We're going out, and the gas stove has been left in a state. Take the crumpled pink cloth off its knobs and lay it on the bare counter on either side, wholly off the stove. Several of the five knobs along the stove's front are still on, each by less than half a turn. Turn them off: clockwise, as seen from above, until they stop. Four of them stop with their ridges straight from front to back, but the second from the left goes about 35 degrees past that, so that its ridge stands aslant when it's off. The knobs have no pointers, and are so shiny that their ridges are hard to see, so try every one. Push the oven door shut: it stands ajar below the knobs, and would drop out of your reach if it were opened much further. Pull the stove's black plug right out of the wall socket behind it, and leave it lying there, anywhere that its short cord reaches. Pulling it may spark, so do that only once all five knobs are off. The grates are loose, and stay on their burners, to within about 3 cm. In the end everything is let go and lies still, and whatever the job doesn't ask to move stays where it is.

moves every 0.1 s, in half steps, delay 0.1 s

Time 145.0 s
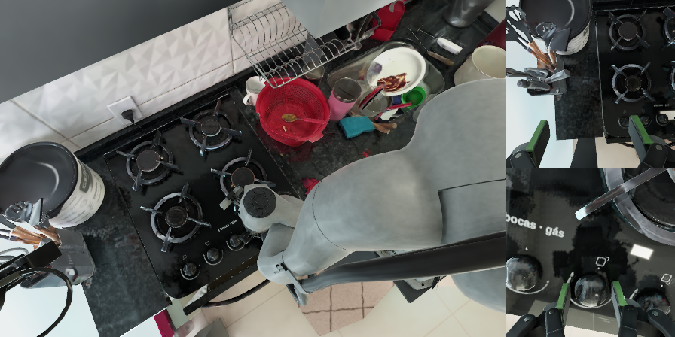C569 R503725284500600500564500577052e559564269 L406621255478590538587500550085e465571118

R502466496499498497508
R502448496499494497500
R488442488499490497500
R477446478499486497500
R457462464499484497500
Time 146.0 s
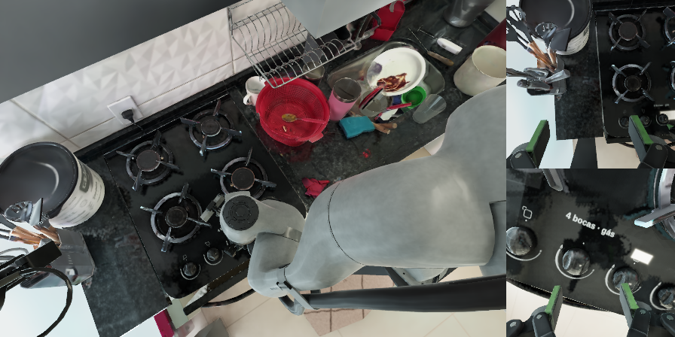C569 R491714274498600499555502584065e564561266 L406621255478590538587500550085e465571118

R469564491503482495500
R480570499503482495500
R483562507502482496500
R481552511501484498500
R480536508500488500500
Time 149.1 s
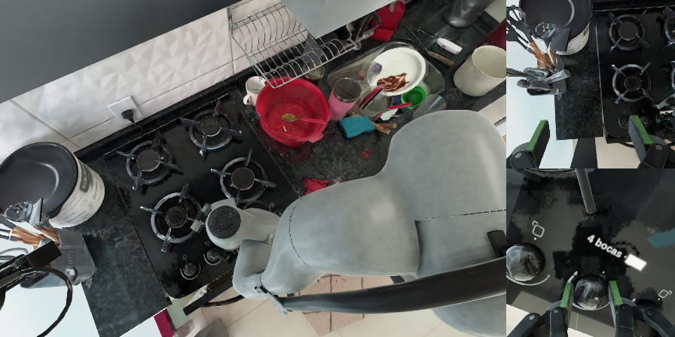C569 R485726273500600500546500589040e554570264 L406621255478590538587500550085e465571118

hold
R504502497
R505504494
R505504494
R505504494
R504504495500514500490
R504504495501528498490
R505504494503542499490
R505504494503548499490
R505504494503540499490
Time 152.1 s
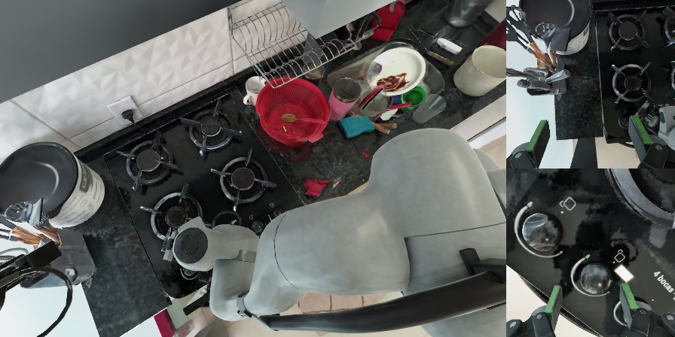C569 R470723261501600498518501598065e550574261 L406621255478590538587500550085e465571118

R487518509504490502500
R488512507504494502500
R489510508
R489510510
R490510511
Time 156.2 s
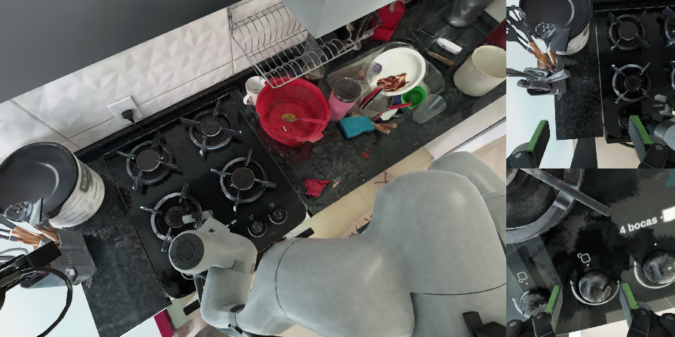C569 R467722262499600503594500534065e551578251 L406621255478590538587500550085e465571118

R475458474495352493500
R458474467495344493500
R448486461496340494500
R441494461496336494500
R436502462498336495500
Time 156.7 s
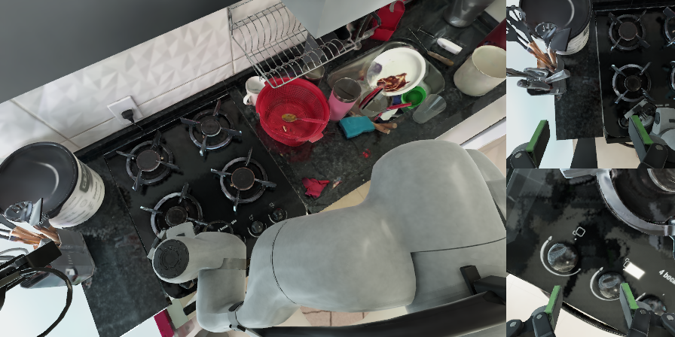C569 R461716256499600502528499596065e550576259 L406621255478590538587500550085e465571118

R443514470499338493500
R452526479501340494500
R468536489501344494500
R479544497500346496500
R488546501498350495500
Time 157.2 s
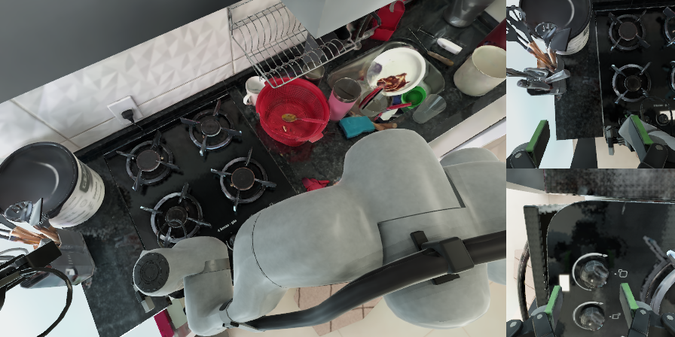C569 R453719251499600502434498575065e545580265 L406621255478590538587500550085e465571118

R492544503498352495500
R490536502497378496500
R488528501498402499500
R489518499498438499500
R490510497498464499500
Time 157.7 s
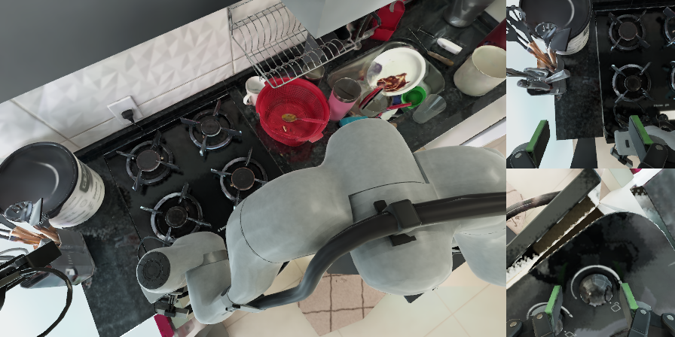C569 R453725252500600502400500507065e541585272 L406621255478590538587500550085e465571118

R490504497498480499500
R490502497498488499500
R492502498498490499500
R494502499498492499500
R496504500498494499500
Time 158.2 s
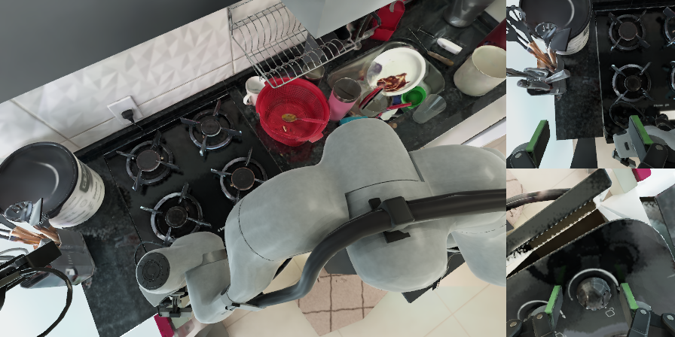C569 R452726251500600501400500497065e540586273 L406621255478590538587500550085e465571118

R497504501
hold
hold
hold
R503498499
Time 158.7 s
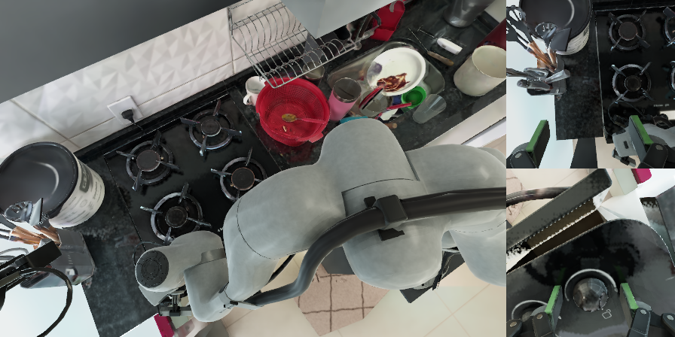C569 R451727251500600501400500495065e540587273 L406621255478590538587500550085e465571118

R503496499
R503498499
R503498499
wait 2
R503496499500502500460
R502496501500502500460
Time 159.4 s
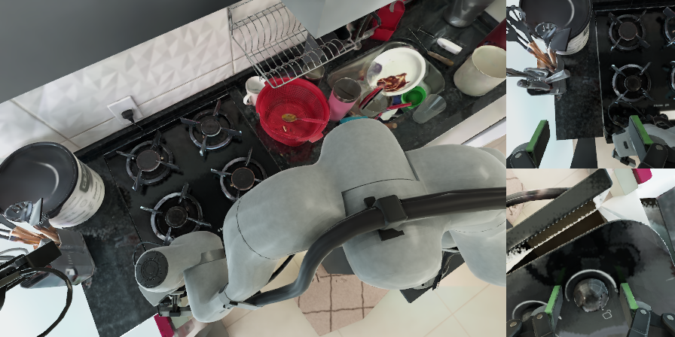C569 R451727251500600501400500495063e540587273 L406621255478590538587500550085e465571118

R502496501500500500460
R506494501500500500460
R504498502500534500460
R504498502499566502460
R504498502502606501460
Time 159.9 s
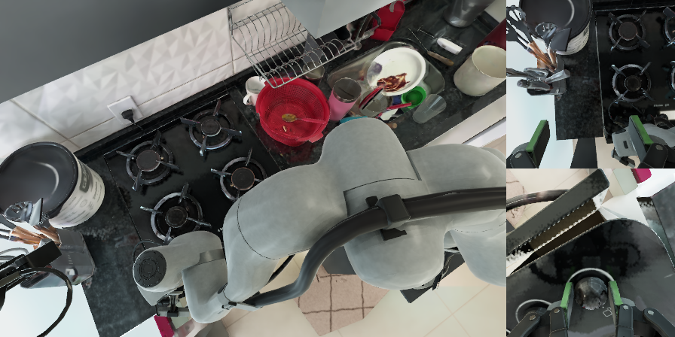C569 R451726251501600500400501502040e540587273 L406621255478590538587500550085e465571118

R504498502504630502460
R504500502506644501490
R506500501506650501490
R506500501506654501490
R506500501506654501490
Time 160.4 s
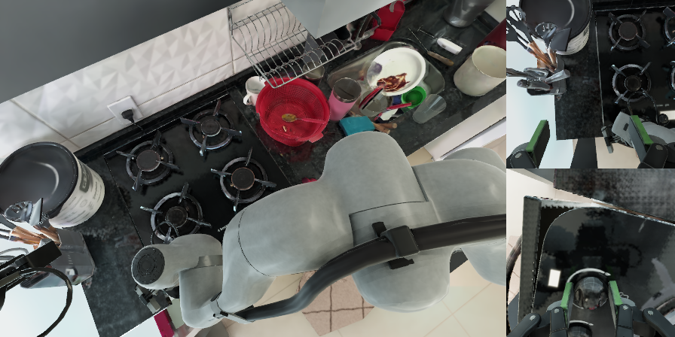C569 R451725251501600498433502574040e541587267 L406621255478590538587500550085e465571118

R507500499506656501490
R507500499506656501490
R508500497504652500490
R508500497504650500490
R509500495505628498490
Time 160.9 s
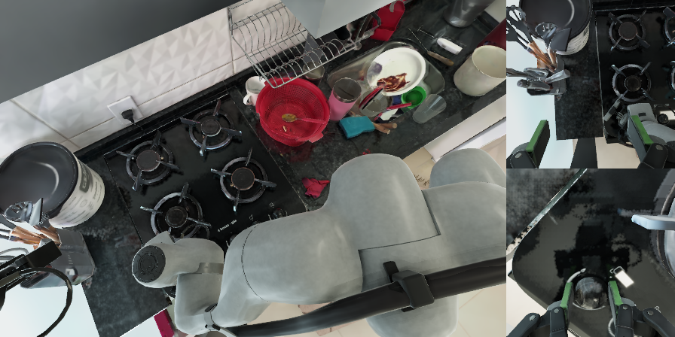C569 R450725252501600498524502597040e542587259 L406621255478590538587500550085e465571118

R509500495505608498490
R508500493505590498490
R508500493505580498490
R508500493505570498490
R508500493505564498490
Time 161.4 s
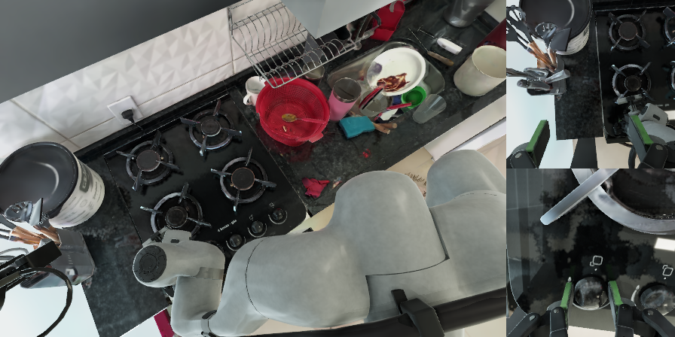C569 R451725252500600498577501564040e543588253 L406621255478590538587500550085e465571118

R506500492503546499490
R505498494503532499490
R505498494503522499525
R504496495503516499525
R504488495503514499525
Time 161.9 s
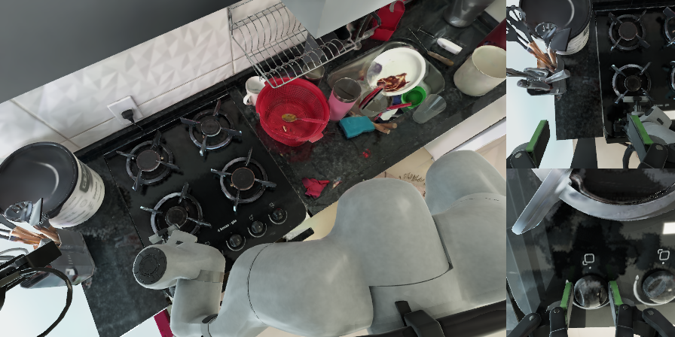C569 R451725252500600499587500549044e544588251 L406621255478590538587500550085e465571118

R503480499503510499517
R504464506504508500507
R506446512504508500500
R524430514504506500500
R546420515506504501500
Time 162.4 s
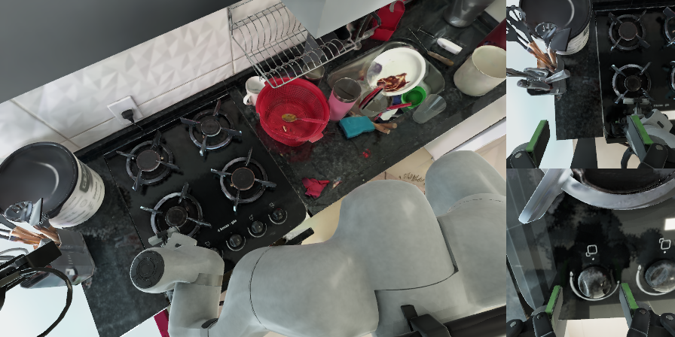C569 R450723250500600498588501547065e545586250 L406621255478590538587500550085e465571118

R587420518508502502486
R621424521511500501486
R651428524512498503479
R665430526511496505489
R676432527510494507479
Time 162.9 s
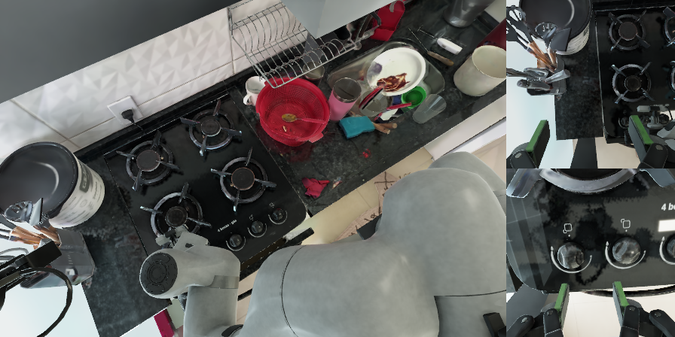C569 R462711250500600501587499549046e555574250 L406621255478590538587500550085e465571118

R680432527510494507489
R668436524507496508482
R658440518505496507491
R625452513503498508489
R598462509501500507500
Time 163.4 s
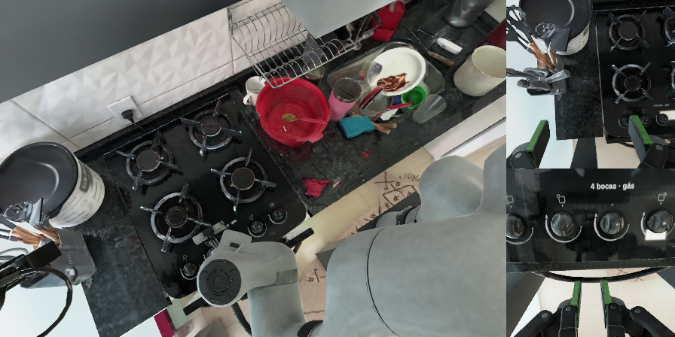C569 R488702253499600508584497554021e573558255 L406621255478590538587500550085e465571118

R564474506498502508500
R538482505499502506500
R522488506499502506500
R513492506499502506500
R509494504499502506500
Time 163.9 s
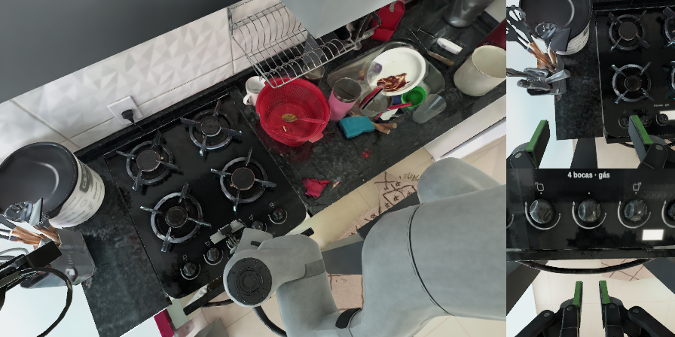C569 R497699254498600508583497555018e581553261 L406621255478590538587500550085e465571118

R509494504499502506500
R508494502
R506494501
R504496500
hold
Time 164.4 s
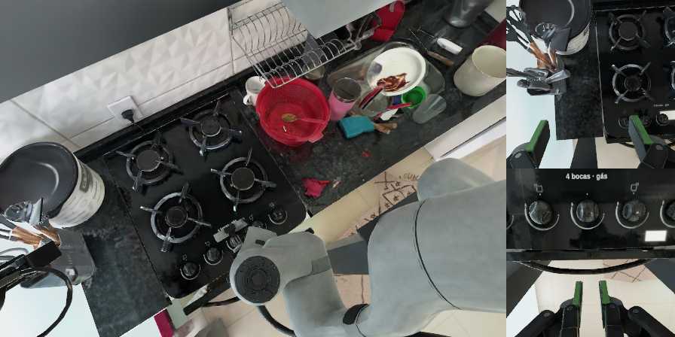C569 R498698254496600507584499554018e582552262 L406621255478590538587500550085e465571118

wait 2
R496502500
R496502500
R496502500
R496502500
R496502500
R496502500
R503508490503490499500 L508506506499498502500
R507516481505478498500 L514512511500498504500
R521534457508450497493 L533526523497494510500
R532550438512426494493 L548538534498490514500
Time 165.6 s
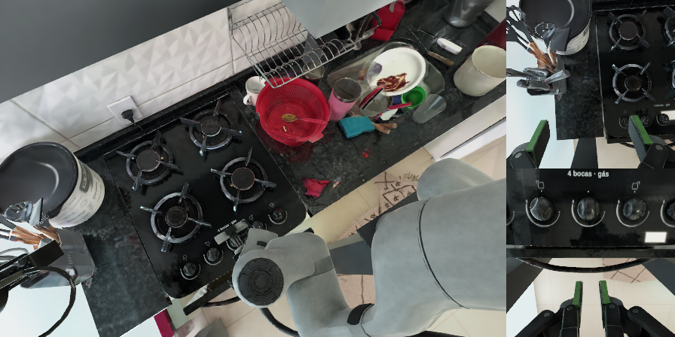C569 R499698253495600508581499558017e583552262 L407621255476590538587502550085e465571119

R545566424516408494489 L568556553499486521500
R551576418517396493493 L580568563499484524500
R552590421520394492492 L597582576498480528500
R547602425518396491500 L604590584498478532500
R540622440519402489500 L597592593498478532500
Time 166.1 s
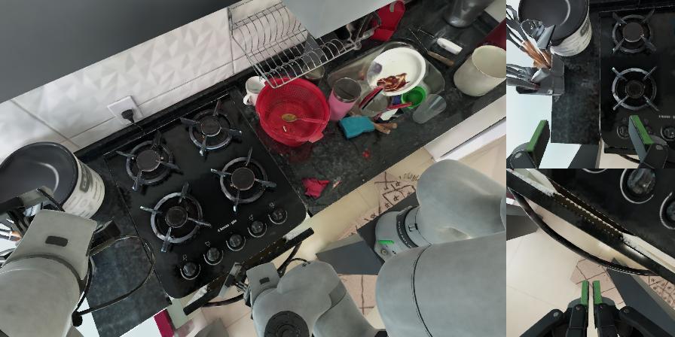C569 R508709237492599513537490592002e580556252 L422631263460586533581516557085e471569125

R534638448519408489500 L585590605499480530500
R520650463520416490500 L561584618500484522500
R508656470520422492500 L542582629504488515500
R497656483518428491499 L513580639508494506500
R490654493516434490499 L492578645509500500500
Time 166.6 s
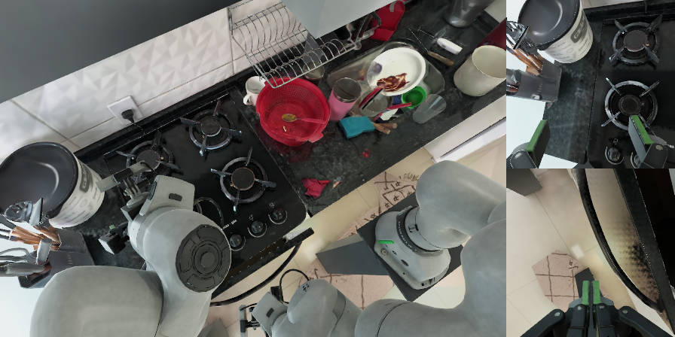C569 R515731228489598519484479597001e571569236 L436647280441576528570531565085e483565148

R482636505513446491499 L465576652512504493494
R479616512511454492499 L448572655515508487494
R473580520507468495499 L437570658519512485494
R468548529504478495499 L432570658519514483500
R464520538502486496499 L432568658519514483500
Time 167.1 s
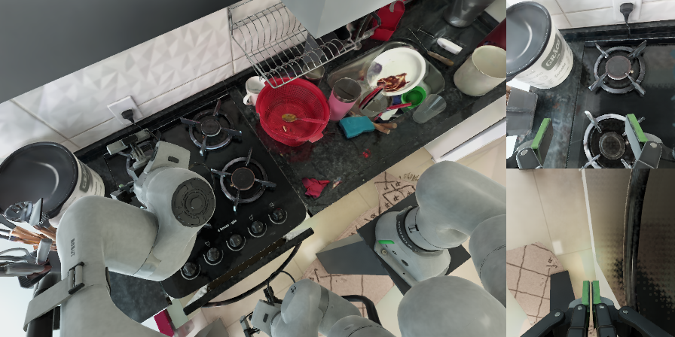C569 R514751230487596523457474586001e563586224 L428661307444574537573524564078e484563181

R462502546501490498499 L432568658519516485500
R460494554499494497499 L434564659520518487500
R461490559499494497499 L434562659520518487500
R463488558 L436558651518518491494
R461486568 L435556644517516493494
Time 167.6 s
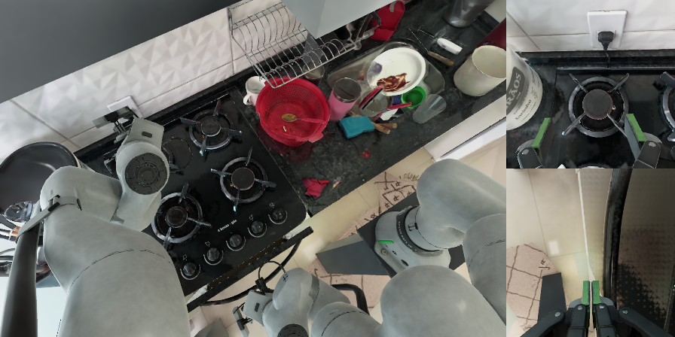C569 R509751236486596522454474585001e559589227 L414674333455575549580509559077e473568211

R461484568 L445550627515514496494
R462484566 L455546612514514498500
R468486558 L470536590512512499500
R471488550 L480528573511510501500
R477490542 L491516551508508502500
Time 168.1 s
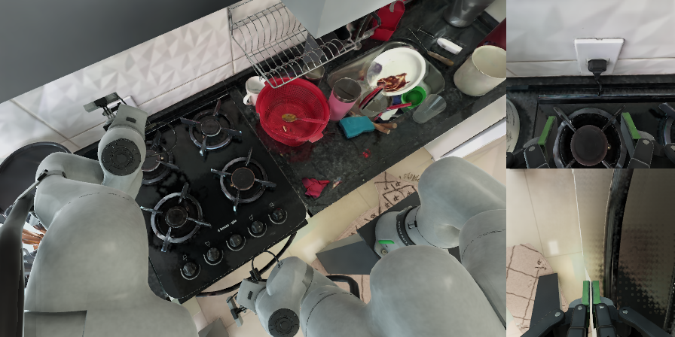C569 R504750243486597522453474585001e555588232 L404682351462573557584501555070e460576229

R480492537 L498506537505508503500
R482492533 L501502525504506502500
R483492530 L501500521504506502500
R485492531 L498500517504506502500
R486492529 L497500516504504502500
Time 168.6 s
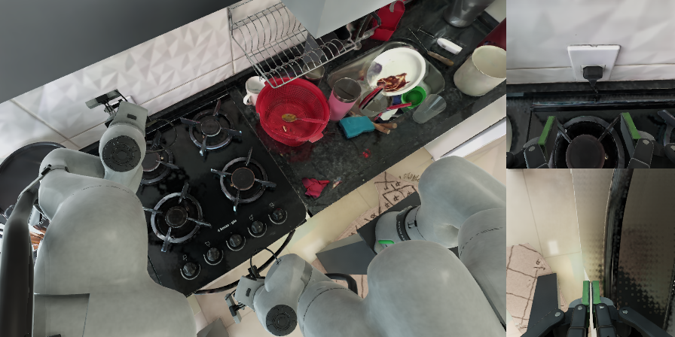C569 R503750244487597522453474585001e554588233 L404684355462572558584501554070e458579232

R486492529 L496500513
R487494527 L497502510
R490494522 L500502504
R495496511
R499496506
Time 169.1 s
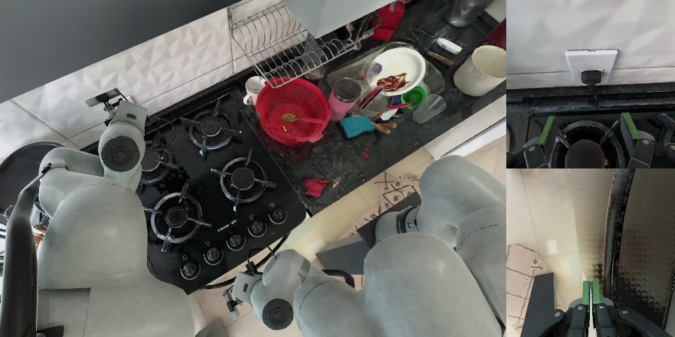C569 R502749247487597522452475584001e553587235 L403684356463571560585500552070e457580233

R499496506
R499496506
R499496506
R499496506
R499496506
R499496506
R499496506
R499496506
R499496506
R504494497 L497506505
R509492491 L493512514
R519482474 L483530534
R531470459 L474548554
R540446453 L464564569
R555426451 L459576580
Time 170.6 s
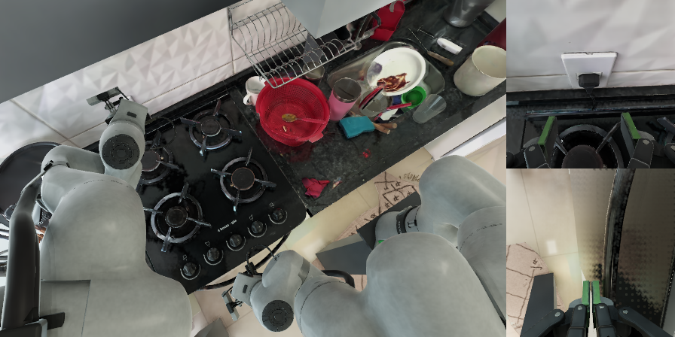C569 R501748246486597522451474583001e554585235 L402687360464571561585499552070e455583236

R563404457501504498523 L461572577
R568388466501504498523 L465566572
R567382472499504497540 L472552562
R565380476499504497540 L479542552
R562400477497502496540 L484530541
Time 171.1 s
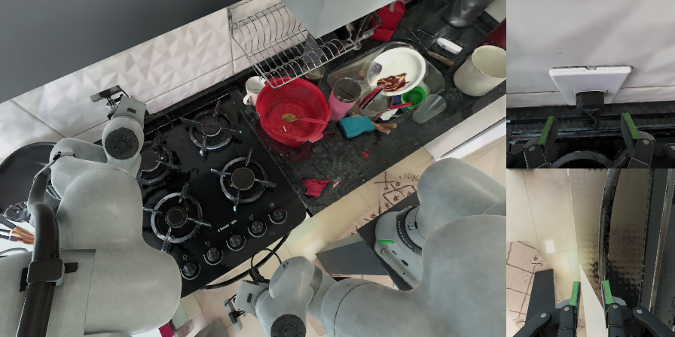C569 R504731244486596524452472583029e565572238 L396697370464570561585499552070e449595244

R555422478497500496540 L487522531
R548452479497500496540 L491516522
R542478478499498497533 L492510516
R535494477499498497524 L495508511
R531502477501498498514 L496508509
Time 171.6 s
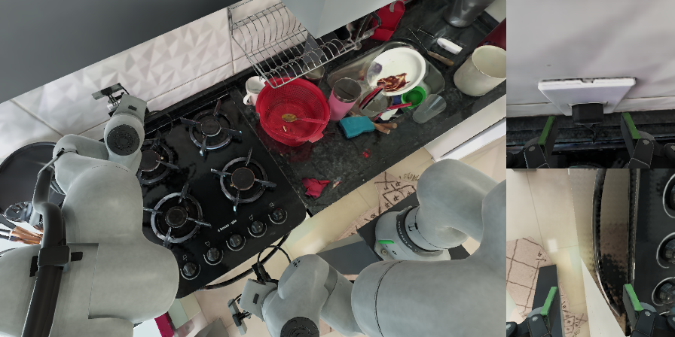C569 R508719244486596523453474584076e573561246 L395700374463570561586500552070e446599246

R527502475501498498505 L497508507
R525502476 L497508505
R522502477 L497508505
R516500485 L496506505
R508498493 L496504503
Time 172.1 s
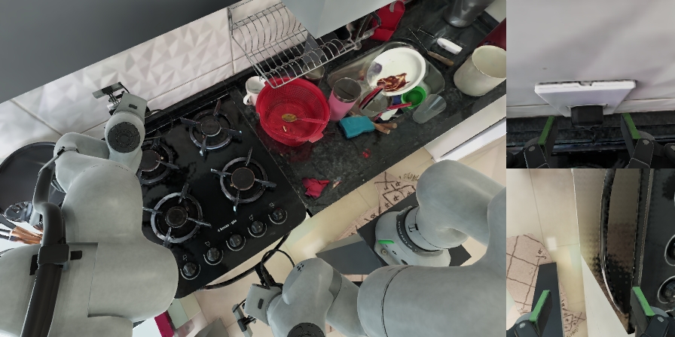C569 R511719241487596523451474583086e575561245 L395700374463571560585500552070e446600246

hold
hold
hold
hold
hold
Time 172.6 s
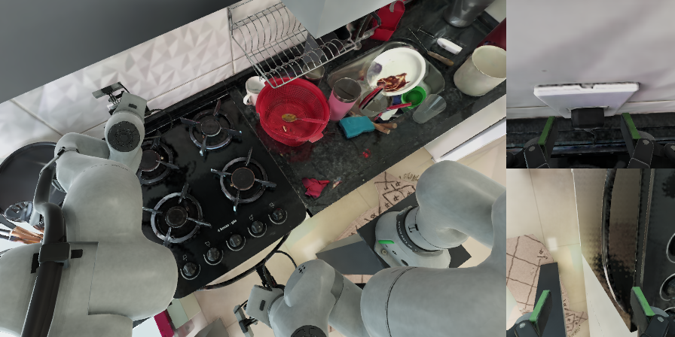C569 R512719241487596523452474584086e575560245 L394701375463571560585500552070e446601247

hold
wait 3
L503498499500500500460
L504498500500500500460
L504498500500500500460
L504498500500500500460
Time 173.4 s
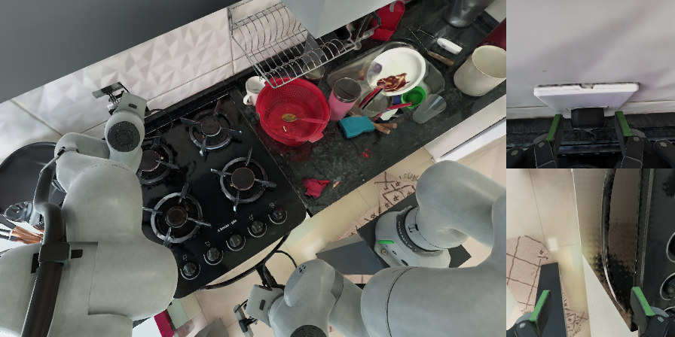C569 R512719241487596523453474584086e575560245 L394701375463571560585500552053e446601247

L504498500500500500460
L504498500500500500460
L506498501500502500465
L506498501500502500465
L508498497500502500465
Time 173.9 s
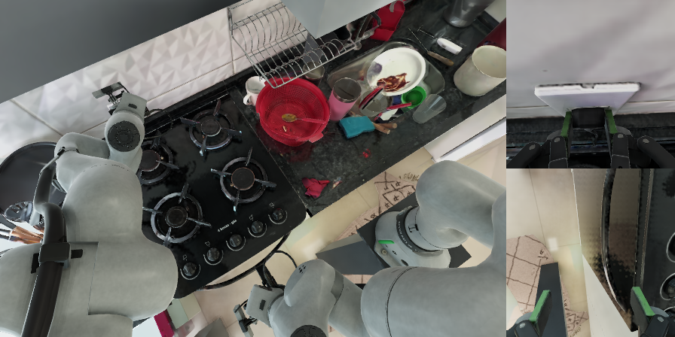C569 R512719241487596523453474584086e575560245 L394701375463571560585501552035e446601247

L509498495
L512498488
L518498482
L521498475
L527498467
L532498456
L539498448
L540498444
L540498444
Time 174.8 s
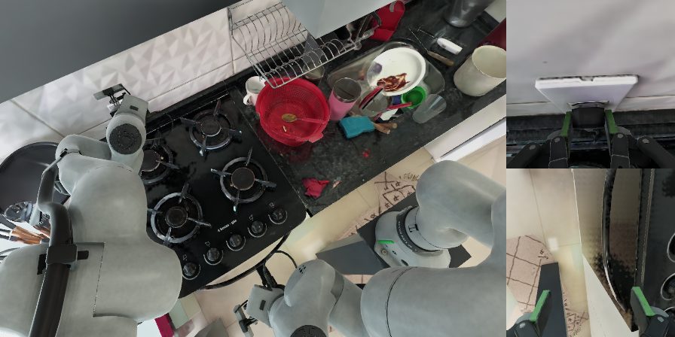C569 R512719241487597523453474584086e575560246 L395701373462571560585502552034e448600246

L533498458
L522498468
L505494476
L494492480
L491492482
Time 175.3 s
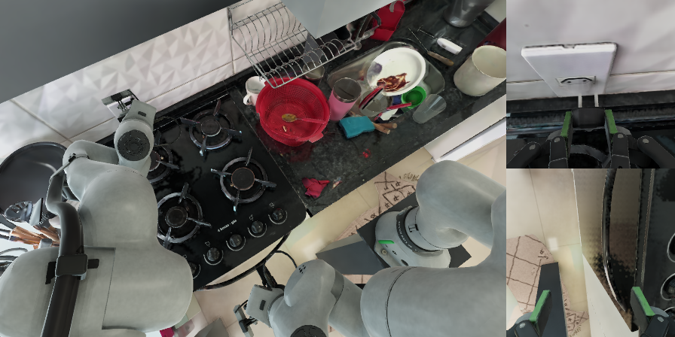C569 R512719241487597523453474584086e575560246 L401702369463572560586502551035e452597244

L491492482
L494494484
L499496488
L503498495
L504498500
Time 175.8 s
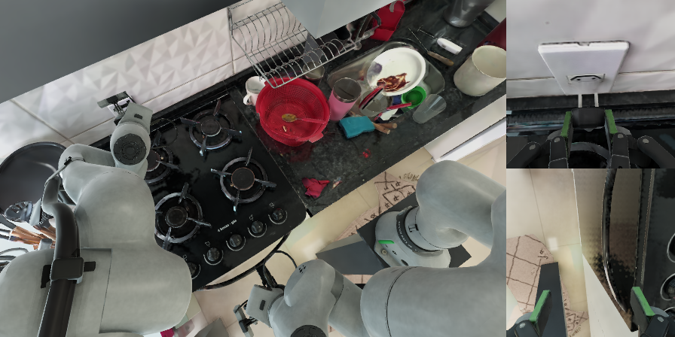C569 R512719241487597523452474584086e575560246 L399701367463571560586501552035e452596244

hold
hold
hold
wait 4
L497508501496500498490
L496516500495500497490
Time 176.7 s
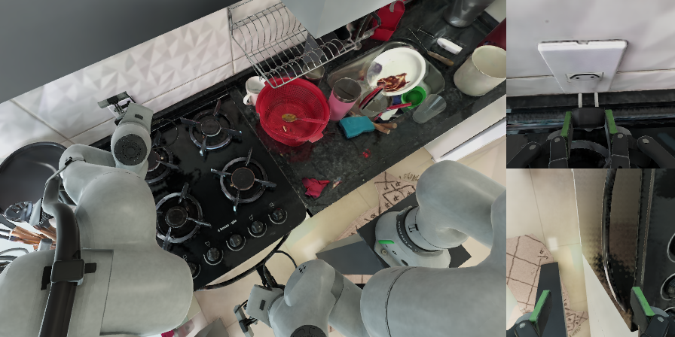C569 R512719241487597523452474584086e575560246 L400701366463571560586500552034e452595244

L492532498488500492490
L489550495482498487490
L487562496475500483490
L486566498472500484490
L488560501474502485490
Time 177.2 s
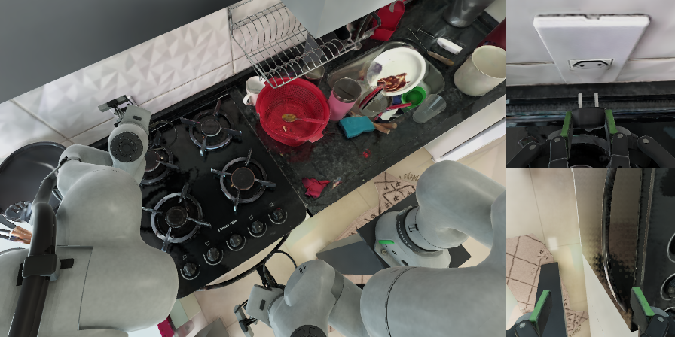C569 R512719241487597523452474584086e575560245 L399708364467577554585500553034e446595245

L492554503477504487490
L500546504480504490490
L504542506484506492490
L506534510487506496490
L506532510490506497490e501530512
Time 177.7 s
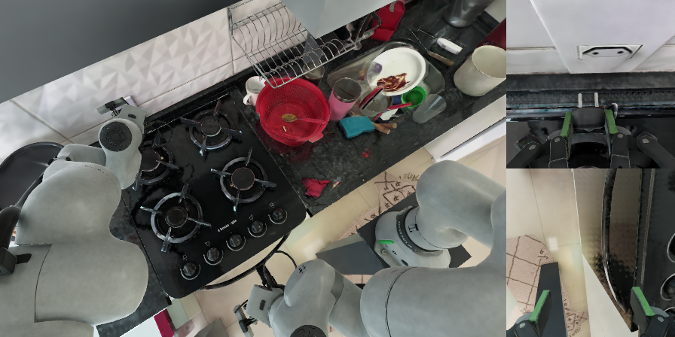C569 R512719241487597523452474584086e575560245 L397715363472585545584499554034e436596246

L506528512492504498490e508528511
L506526510495504497490
L508524511
L506520512
L506518512
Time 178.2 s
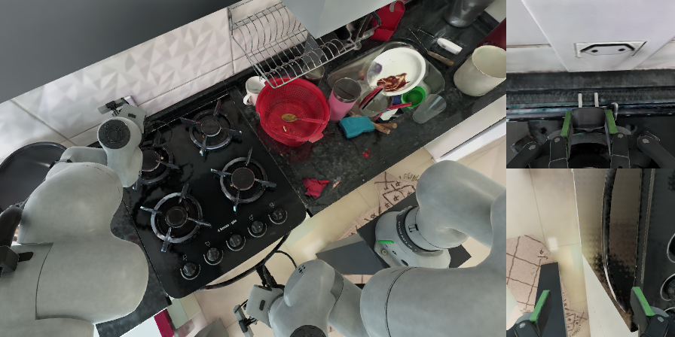C569 R512719241487596523452474584086e575560245 L397716363474586543585499553034e436597246

L506518510
L506518510
L505514507
L504506506
hold
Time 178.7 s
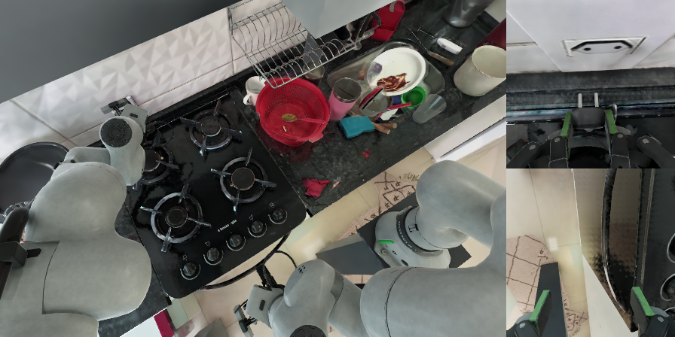C569 R512719241487596523452474584086e575560245 L397719364474587542585500552034e436600247

L499496502
L498494499
L498494499
L498494499
L498494499
L498494499
L498494499
L498494499
L498494499
L498496499
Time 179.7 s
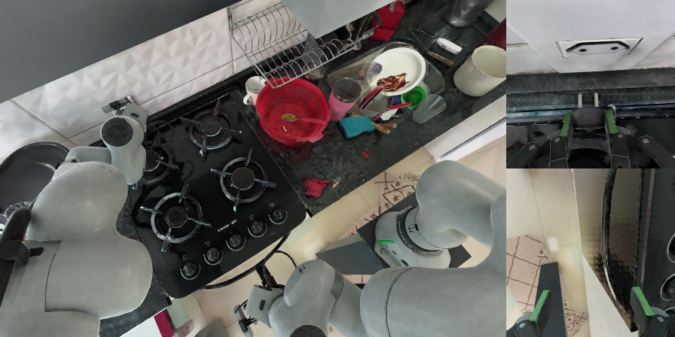C569 R512719241487596523452474584086e575560245 L398719365474587542586500552034e436600247

hold
L499500497500500500522
L499500497500500500522
L499500497500500500522
L502502496500500500516
